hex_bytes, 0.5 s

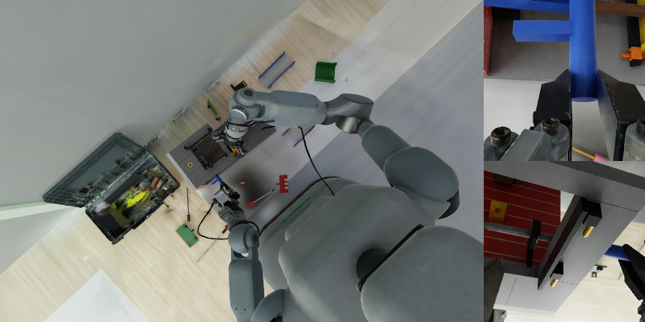R -63 1010 89, -25 87 -43, 88 2 -47, 100. L -78 1089 -35, -29 76 59, 78 -17 61, 14. Camera 1283, 0 100 6, 100 0 0

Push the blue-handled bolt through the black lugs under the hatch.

8008008008008008000108FA8098CC8007FF7FFFFF
